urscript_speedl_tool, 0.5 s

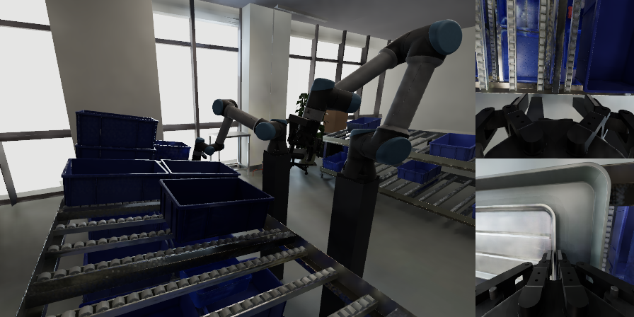R -396 607 1887, -27 95 13, 48 25 -84, 7. L 248 223 868, -23 97 6, -54 -18 82, 85. Camera 670, 0 26 97, 100 0 0

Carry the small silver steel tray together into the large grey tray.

speedl(in_tool([0.001, 0.001, 0.000, 0.00, 0.00, 0.00]), a=5) # right
rq_move(249) # right
speedl(in_tool([0.000, 0.000, 0.000, 0.00, 0.00, 0.00]), a=5) # left
rq_move(1) # left
